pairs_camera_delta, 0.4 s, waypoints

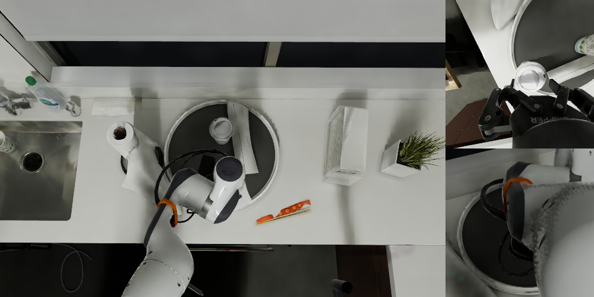R 20 148 1242, 1 28 96, 30 -91 27, 88. Camera 1389, 0 -28 -96

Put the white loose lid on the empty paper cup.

position x=-4 y=-3 z=-31
